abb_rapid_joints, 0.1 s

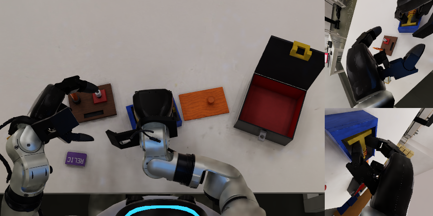R joints -30 -4 68 0 -90 71 54, 285 25 33, 9 -2 -100, 96 26 9, 11, tips 6 76 128, 5 95 124, -40 44 61. L joints -2 39 12 -46 1 59 -39, 254 131 156, -1 -83 -56, -100 3 -3, 88, tips -10 -32 131, -11 -137 134, -41 -42 56. Camera 0 -15 874, 34 0 -94, -2 -100 -1
T_ROB_R: MoveAbsJ [-30.2,-4.0,67.6,-0.1,-90.0,71.4,53.9], vmax, fine, tool0;
T_ROB_R: g_MoveTo 11.0;
T_ROB_R: Set_thumb [6.2,76.3,128.3];
T_ROB_R: Set_index [4.9,95.2,124.4];
T_ROB_R: Set_middle [-40.2,44.3,60.9];
T_ROB_L: MoveAbsJ [-2.2,39.4,11.6,-45.9,1.2,58.8,-39.4], vmax, fine, tool0;
T_ROB_L: g_MoveTo 87.8;
T_ROB_L: Set_thumb [-10.3,-31.8,130.7];
T_ROB_L: Set_index [-11.3,-136.6,133.9];
T_ROB_L: Set_middle [-40.8,-41.9,55.8];

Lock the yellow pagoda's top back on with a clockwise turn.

T_ROB_R: MoveAbsJ [-29.0,-3.2,67.7,1.2,-88.2,70.9,50.6], vmax, fine, tool0;
T_ROB_R: g_MoveTo 0.0;
T_ROB_R: Set_thumb [6.1,75.9,128.4];
T_ROB_L: g_MoveTo 93.9;
T_ROB_L: Set_thumb [-10.1,-32.5,130.8];
T_ROB_L: Set_index [-11.1,-135.8,134.0];
